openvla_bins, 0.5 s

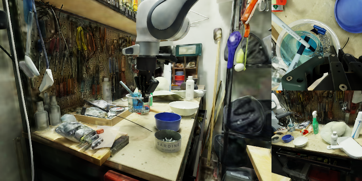R 38 33 586, -1 97 24, 52 21 -83, 7. Camera 253, -2 -98 -17

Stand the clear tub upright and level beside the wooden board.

123 166 117 128 128 128 1
